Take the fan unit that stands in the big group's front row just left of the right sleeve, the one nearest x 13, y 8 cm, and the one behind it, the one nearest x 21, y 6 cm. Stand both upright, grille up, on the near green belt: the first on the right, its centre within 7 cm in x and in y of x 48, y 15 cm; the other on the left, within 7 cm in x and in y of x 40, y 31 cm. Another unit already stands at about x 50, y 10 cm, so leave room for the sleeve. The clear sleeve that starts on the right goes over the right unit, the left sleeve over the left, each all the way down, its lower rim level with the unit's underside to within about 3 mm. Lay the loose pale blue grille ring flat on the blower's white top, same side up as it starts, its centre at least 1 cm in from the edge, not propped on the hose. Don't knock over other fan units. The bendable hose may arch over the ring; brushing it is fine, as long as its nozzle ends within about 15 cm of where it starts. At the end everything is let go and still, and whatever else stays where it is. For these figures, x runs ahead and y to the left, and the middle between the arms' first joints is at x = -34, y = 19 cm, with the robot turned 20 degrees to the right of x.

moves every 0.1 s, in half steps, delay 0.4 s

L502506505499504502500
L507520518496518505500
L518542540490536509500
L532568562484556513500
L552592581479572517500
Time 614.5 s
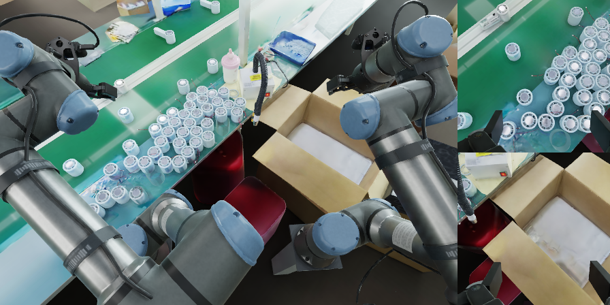C559 R584640390498590544600500506087 L400637381497587549600500505087

L574616591478586521500
L601636594476598525500
L627654590478606525500
L651666578478610525500
L666674559479610524500
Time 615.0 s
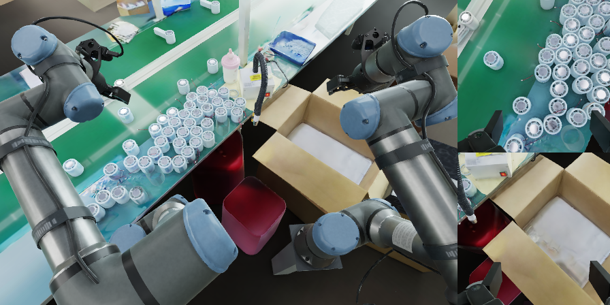C559 R584640390498590544600500506087 L409653395507593537591509460087

L674674536481608524500
L669668512482602523500
L655652493485590520500
L632630481487576516500
L600598480491558511500
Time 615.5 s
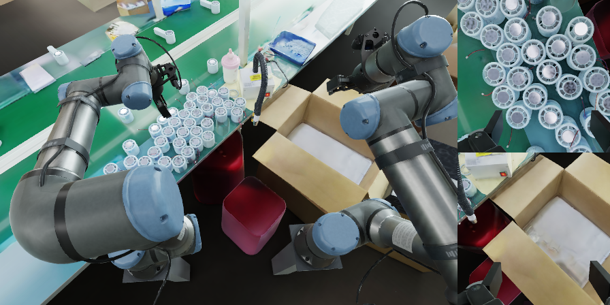C559 R584640390498590544600500506087 L443690411509599512526510404087

L562564483492536508500
L525528491497516503500
L505508498
hold
hold
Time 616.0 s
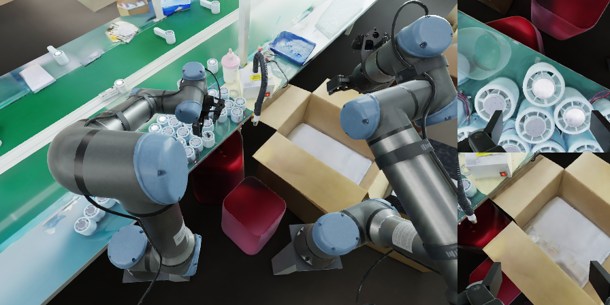C559 R584640390498590544600500506087 L471718408500600500469500405087

hold
L504512500500500500477
L507522499500500500477
L511532496500500500478
L511532496500500500495
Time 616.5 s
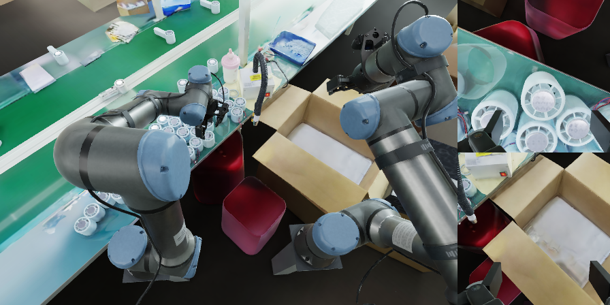C559 R584640390498590544600500506087 L472718408500600500468500405087

L508534497
L503534499
L501524498
L501524498
L501526498
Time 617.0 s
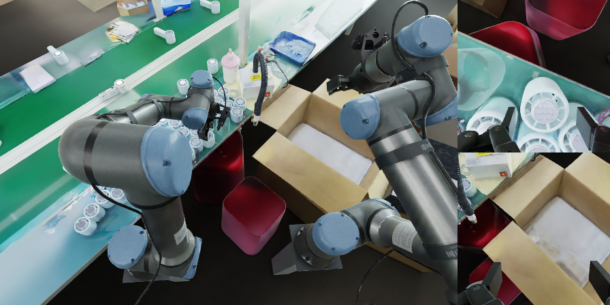C559 R584640390498590544600500506087 L473724408500600500468500405065

L501526498
L500520500
L502518501
L502516501
L501510498
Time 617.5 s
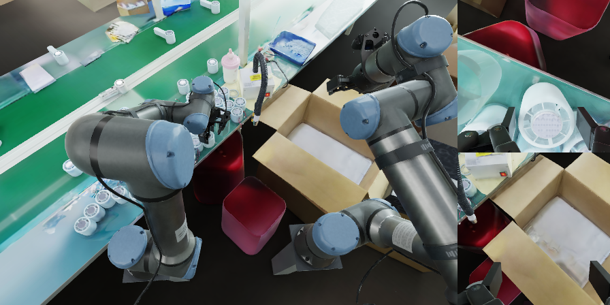C559 R584640390498590544600500506087 L473730408500600500468500405065

L501504498500500500481
L501504498500500500480
L500502500500500500481
L500502500500500500489
L500486500500500500489
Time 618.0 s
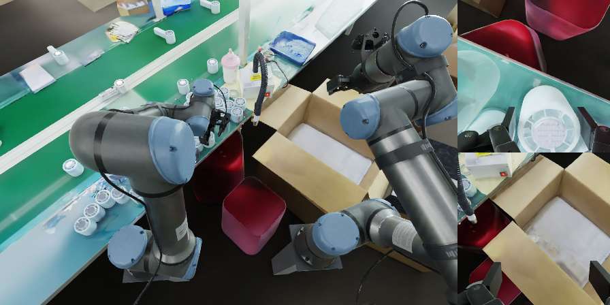C559 R584640390498590544600500506087 L473733408500600500468500405064

L500472500500500500489
L500440500
L501422503
L501412503
L501418503
L502448501
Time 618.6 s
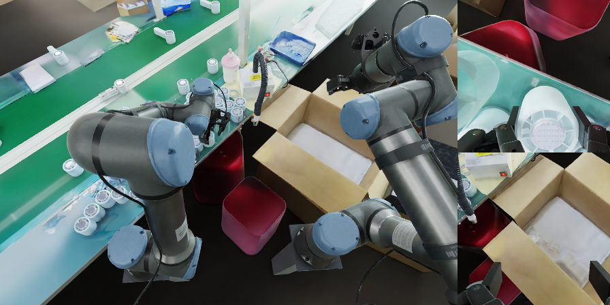C559 R584640390498590544600500506087 L473729407500600499468499405056

L501476503
hold
hold
hold
hold
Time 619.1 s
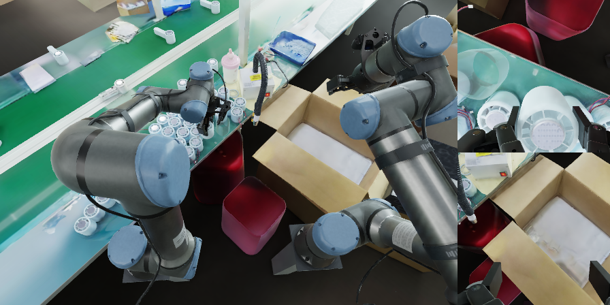C559 R584640390498590544600500506087 L473714408500600500468500405056

L493496517500496500490
L474492561500486500490
L442488619500472500490
L408488667500462500490
L376494693500454500490
L352502697500450500490
L338508685500450500490
L341514656498454499490
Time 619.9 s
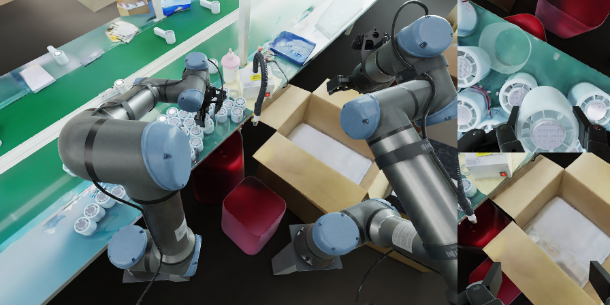C559 R584640390498590544600500506087 L465712426500600500482500402056

L363516615498464499490
L409514570500476500490
L460508528500490500490
L491504507
hold
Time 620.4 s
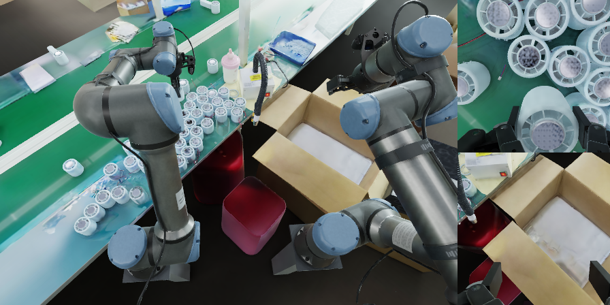C559 R584640390498590544600500506087 L430713466500600500519500402056

hold
hold
L498512499
L500520500
L501528498
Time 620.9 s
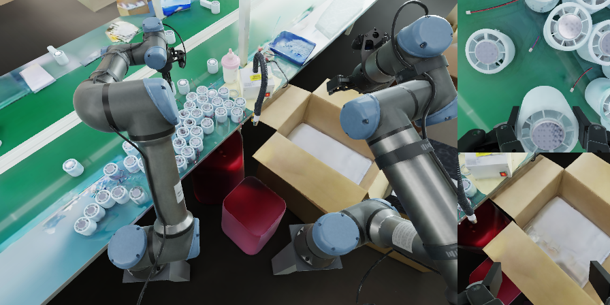C559 R584640390498590544600500506087 L425714469500600500523500403056

L501530498
L501530498
L501530498
L501530498
L501530498
L501530498
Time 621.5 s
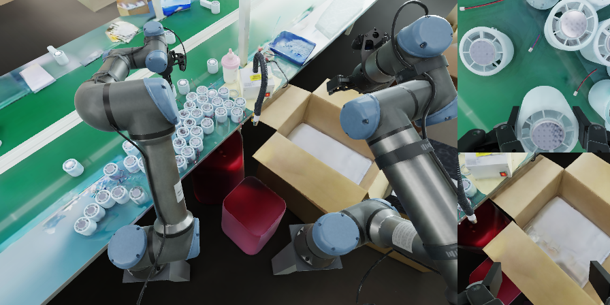C559 R584640390498590544600500506087 L425719469500600500523500403056

L501530498
L501530498
L501530498
L501526498
L501520498
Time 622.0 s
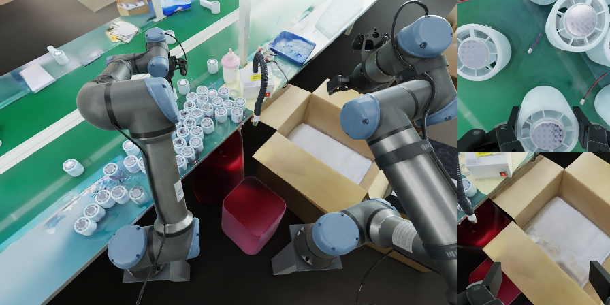C559 R584640390498590544600500506087 L425726469500600500523500403056

L501514498
L501512498
L501508498
L501506498
L501504498500500500515
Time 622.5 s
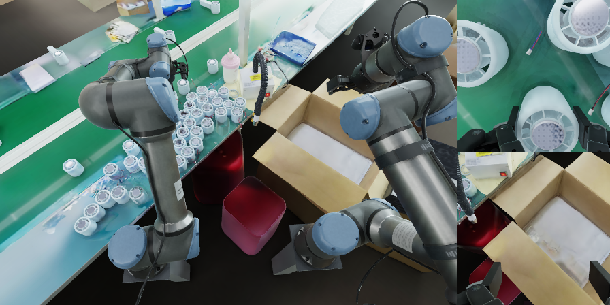C559 R584640390498590544600500506087 L425730469500600500523500403056

L501502498500500500515
L500498500500500500515
L500494500500500500506
L500474500
L499456502
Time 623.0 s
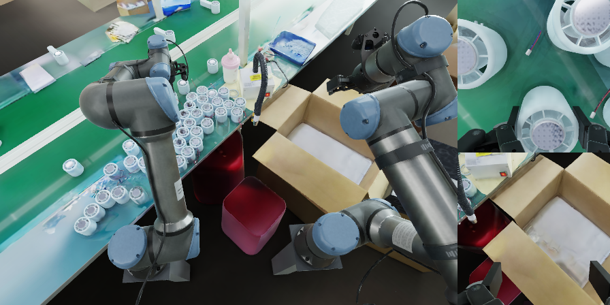C559 R584640390498590544600500506087 L425731469500600500523500403065

L501436503
L501434503
L499454502
L499478502
L499494502
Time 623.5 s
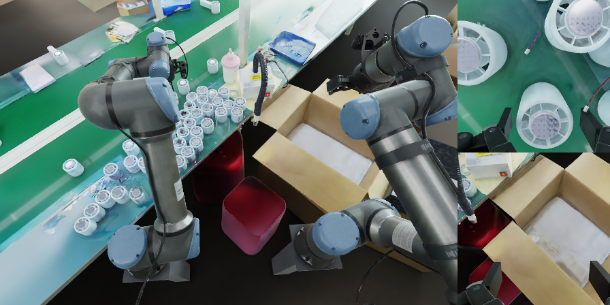C559 R584640390498590544600500506087 L425726469500600500523500403071

L499494502
L499496502
L500496500
hold
hold
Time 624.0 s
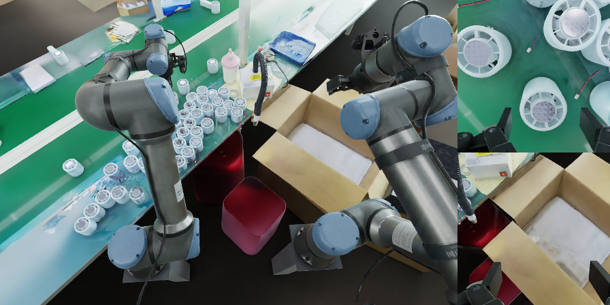C559 R584640390498590544600500506087 L425720469500600500523500403071

hold
hold
L523500486
L584502447500502500500
L657502389500506500500
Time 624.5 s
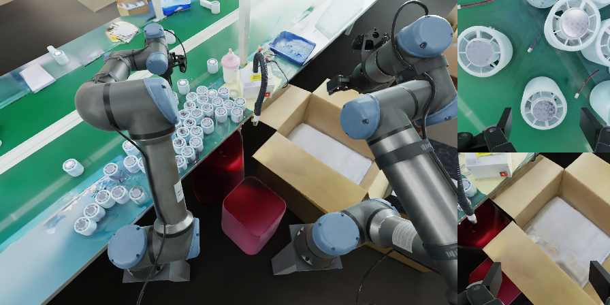C559 R584640390498590544600500506087 L425720469500600500523500403071

L699506335500510500500
L696508308500510500500
L659512318500508500500
L603510368
L544506438
L512502483
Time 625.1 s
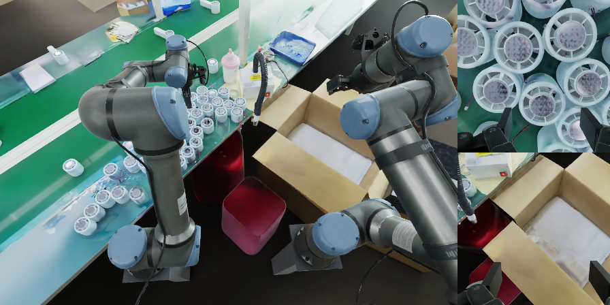C559 R584640390498590544600500506087 L457721443500600500518500402071

hold
hold
hold
L504512500500500500494
L506522501500500500494
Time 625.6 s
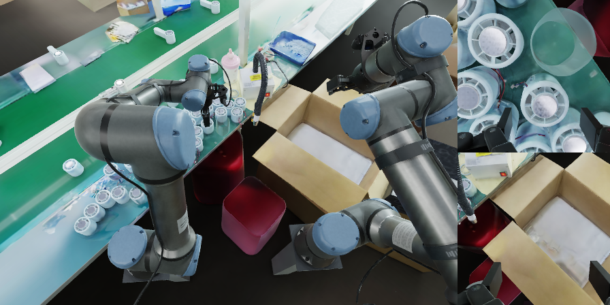C559 R584640390498590544600500506087 L470722426500600500516500401071

L506532501500500500494
L503534499
L501534498
L499534497
L500530500
L500526500
L500518500
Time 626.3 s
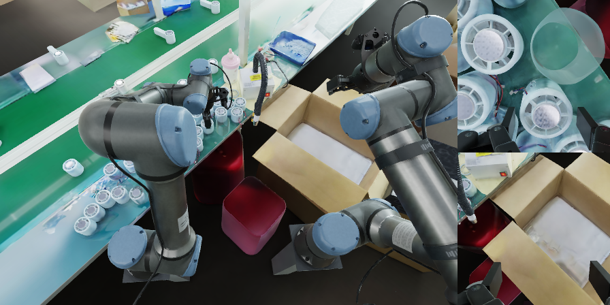C559 R584640390498590544600500506087 L471728427500600501516501401065

L500512500
L500506500497500501480
L500506500497500501480
L500502500500500500481
L500502500500500500489
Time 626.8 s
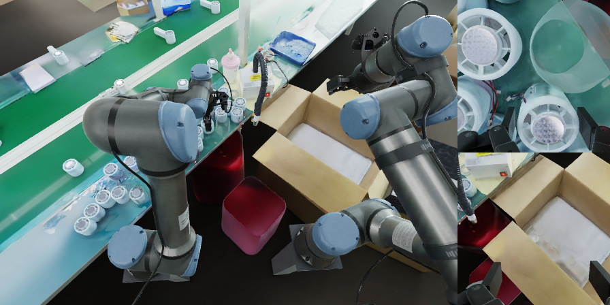C559 R584640390498590544600500506087 L471732427500600501516501401065

L500488500500500500489
L500472500500500500489
L500442500
L499422502
L501414503
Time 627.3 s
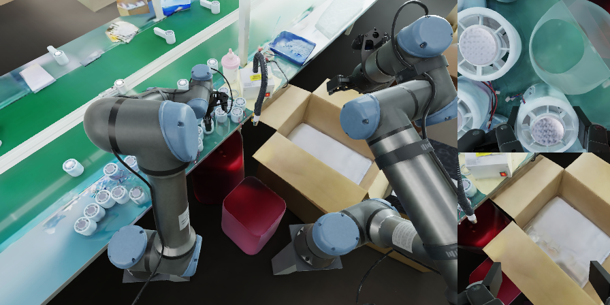C559 R584640390498590544600500506087 L471732426500600500516500401057

L501418503
L499450502
L499478502
hold
hold
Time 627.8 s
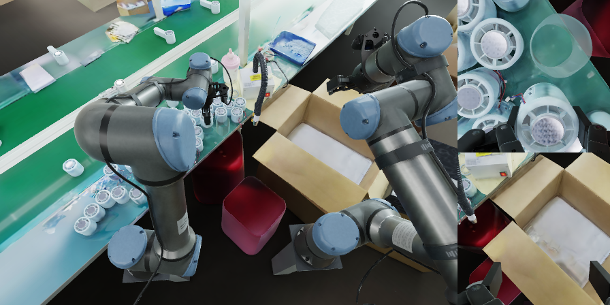C559 R584640390498590544600500506087 L471715426500600500516500401057

L471500516500490500490
L394500554500462500490
L290500593500426500490
L205500604500400500490
L294502564500430500490
L289502544498432499490
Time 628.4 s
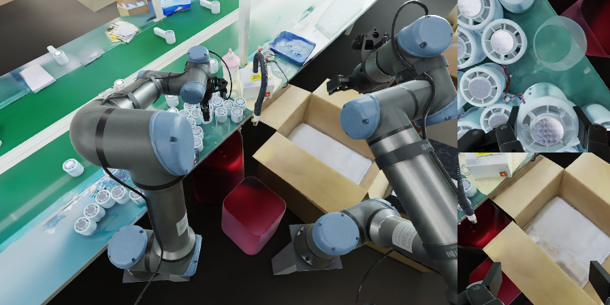C559 R584640390498590544600500506087 L465714430500600500524500403057

L293504526498434499490
L282504521500434500490
L403504504500470500490
L476502500500492500490
hold
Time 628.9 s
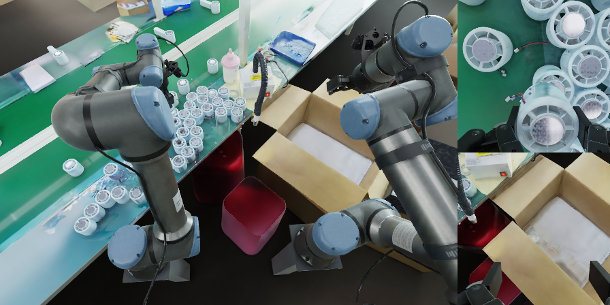C559 R584640390498590544600500506087 L409714446500600500577500437057

hold
hold
L502512501
L502524501
L500534500
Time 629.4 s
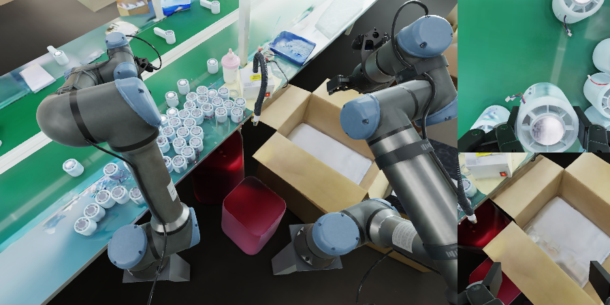C559 R584640390498590544600500506087 L397714446500600500585500448057

L501534498
L501534498
L501534498
L500534500
L500534500
L500534500
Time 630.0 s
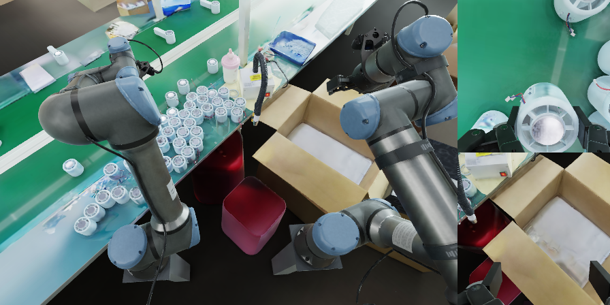C559 R584640390498590544600500506087 L397721446500600500585500448057

L501536498
L501528498
L501522498
L501514498
L501512498
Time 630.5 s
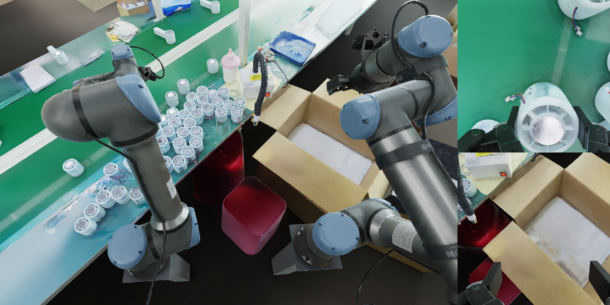C559 R584640390498590544600500506087 L397727447500600500585500448057

L501506498
L500506500
L500504500500500500517
L500502500500500500517
L501496498500500500517
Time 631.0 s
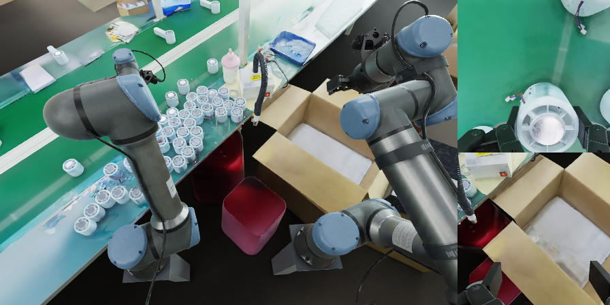C559 R584640390498590544600500506087 L397730446500600500585500448057

L501494498500500500507
L501476498
L500460500
L499440502
L499434502
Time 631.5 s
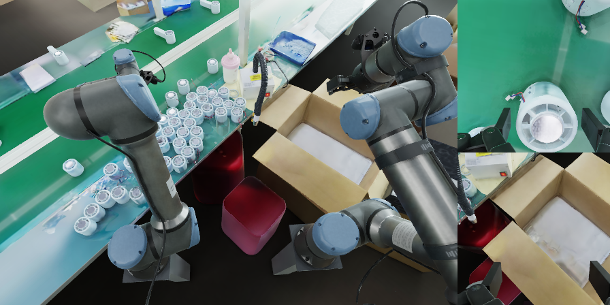C559 R584640390498590544600500506087 L397731446500600500585500448073

L499454502
L499478502
hold
hold
L527498503
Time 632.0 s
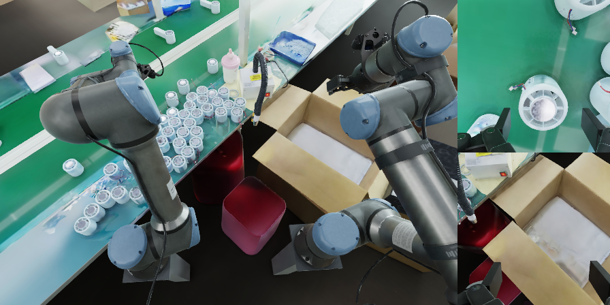C559 R584640390498590544600500506087 L397720446500600500585500448073

L598498505
L694496501500504500500
L776498482
L816498453500506500500
L709498459
L700498440500504500500
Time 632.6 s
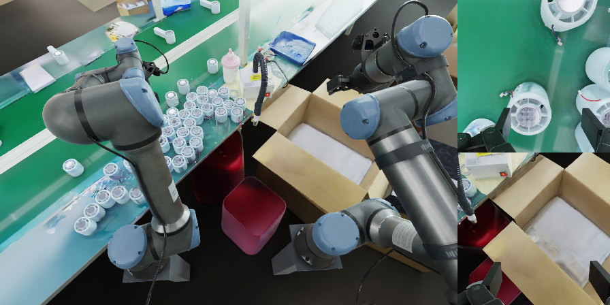C559 R584640390498590544600500506087 L413719447500600500585500447073

L702498421500504500500
L738498398
L646498428
L565500465
L515500491
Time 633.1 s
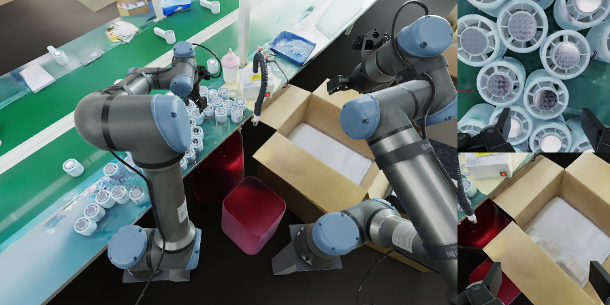C559 R584640390498590544600500506087 L470719435500600500583500444073

hold
hold
hold
L498512499
L498524499
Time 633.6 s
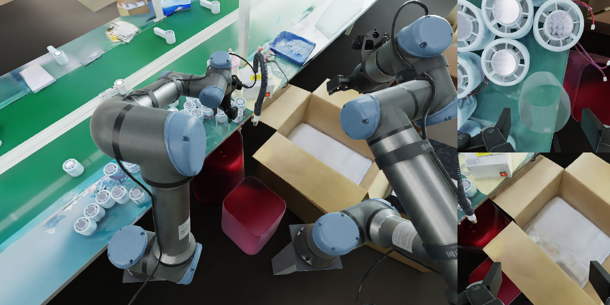C559 R584640390498590544600500506087 L489719426500600500582500443073

L498534499
L498534499
L498534499
L498534499
L500530500
L500526500
L500518500
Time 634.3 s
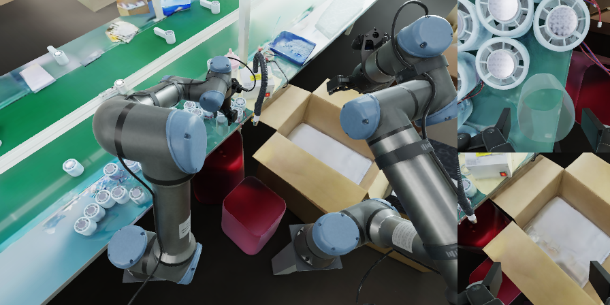C559 R584640390498590544600500506087 L489724426500600500582500443073

L501514498
L501508498500500500472
L501506498500500500472
L500504500500502500473
L500502500498502499481
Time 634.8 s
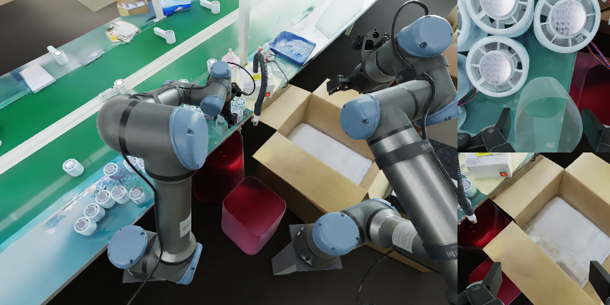C559 R584640390498590544600500506087 L489729426500600500582500443073

L500488500498500499482
L500472500498500499482
L500444500
L501422503
L501414503
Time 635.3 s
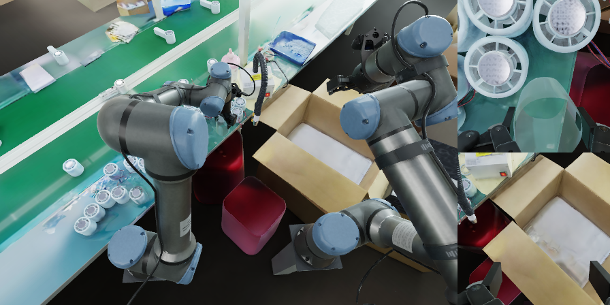C559 R584640390498590544600500506087 L488729426500600500582500443064

L501418503
L502450501
L502478501
hold
hold
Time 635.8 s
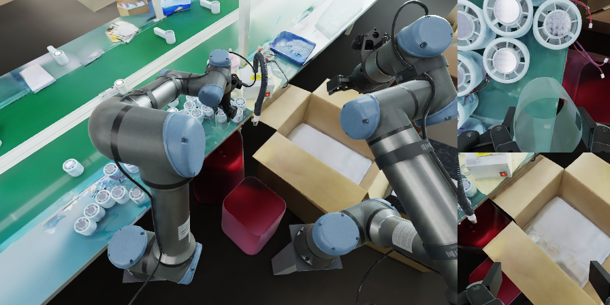C559 R584640390498590544600500506087 L488714426500600499582500443063

L478498525500496500490
L416494588500484500490
L329494659500472500490
L251498698500462500490
L322502630500476500490
L309504609499476502490
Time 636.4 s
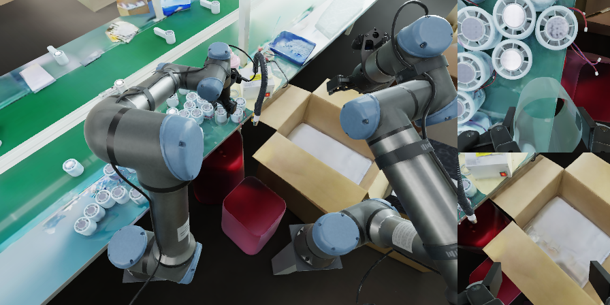C559 R584640390498590544600500506087 L484710431500600500584500445063

L304506590499476502490
L294506590500474500490
L404506535498488499490
L477504508
hold
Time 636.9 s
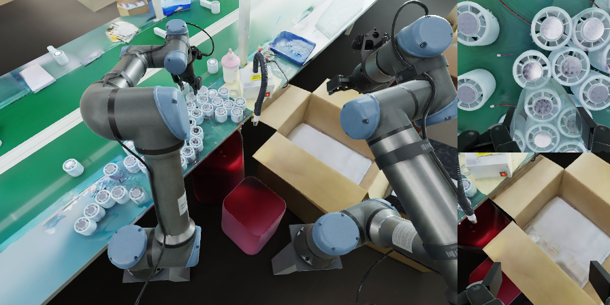C559 R584640390498590544600500506087 L436709465500600500594500467063

hold
hold
hold
hold
hold
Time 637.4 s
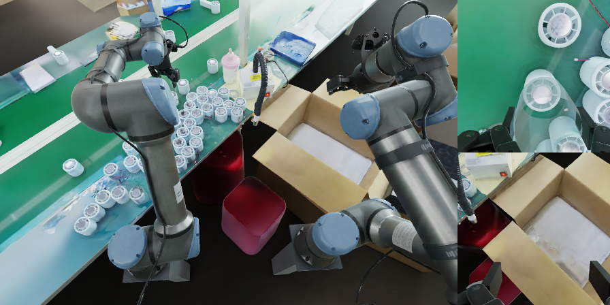C559 R584640390498590544600500506087 L424710469500600500596500472063

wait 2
L500504500
L498508499
L498516499
L498520499
L497516501
L497516501
L498518499
L498518499
L500516500
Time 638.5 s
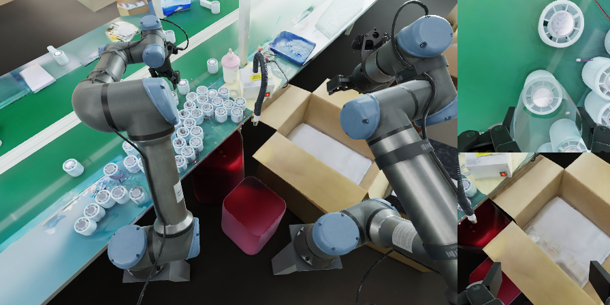C559 R584640390498590544600500506087 L424713469500600500596500472063

L499518502
L500516500
L498518499
L498518499
L498518499
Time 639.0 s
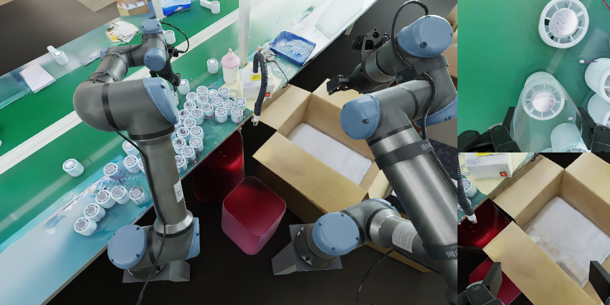C559 R584640390498590544600500506087 L424717469500600500596500472063

L500516500
L500518500
L500516500
L498518499
L498518499
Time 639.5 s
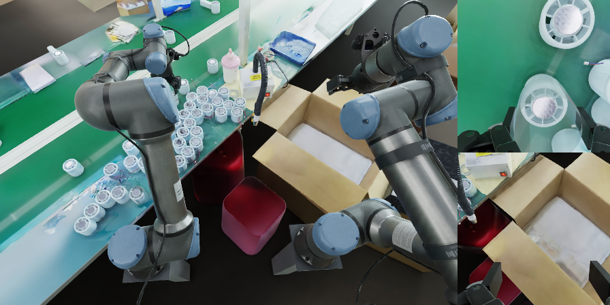C559 R584640390498590544600500506087 L424721469500600500596500472063

L498518499
L500516500
L500518500
L500516500
L498514499
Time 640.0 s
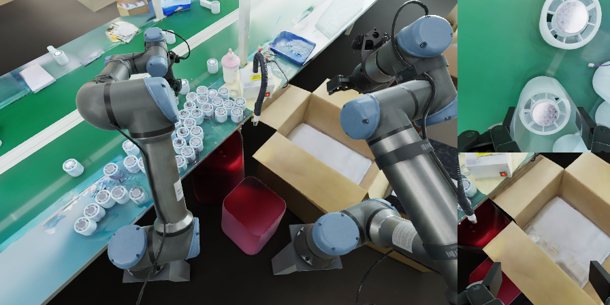C559 R584640390498590544600500506087 L424725469500600500596500472063

L498512499
L500514500
L500514500
L500516500
L500500500
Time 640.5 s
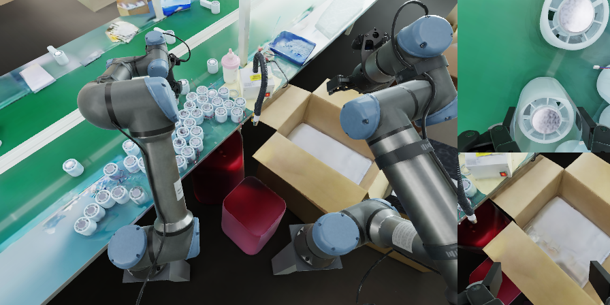C559 R584640390498590544600500506087 L424728469500600500596500472063

L500500500
L501498498
hold
hold
L500500500500500500514
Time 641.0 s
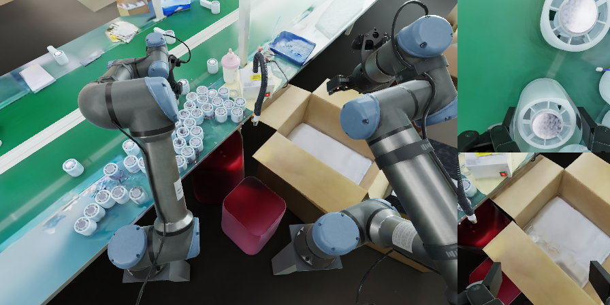C559 R584640390498590544600500506087 L424729469500600500596500472064

L500500500500500500509
L500496500500500500509
L501494498
L501476498
L500456500
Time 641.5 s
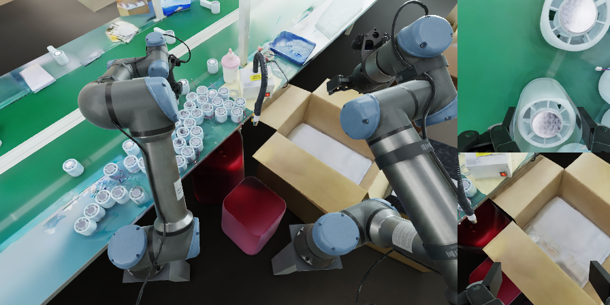C559 R584640390498590544600500506087 L424729469500600500596500472071

L499438502
L498430504
L499452502
L499476502
L499494502
